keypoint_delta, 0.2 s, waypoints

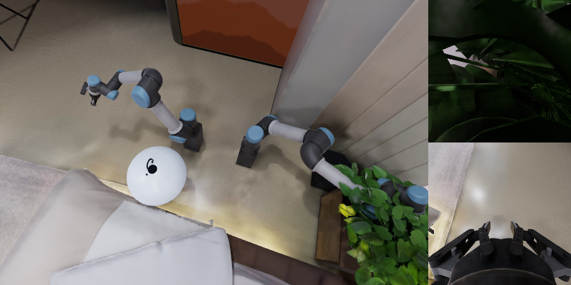R -901 1358 967, -43 90 8, 10 -4 99, 50. L 1001 1201 53, 31 82 -48, -83 -2 -56, 11. Camera 1629, 0 91 42, 100 0 0

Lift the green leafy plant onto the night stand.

R419552575484495523508498509 L518511514500497500480500487
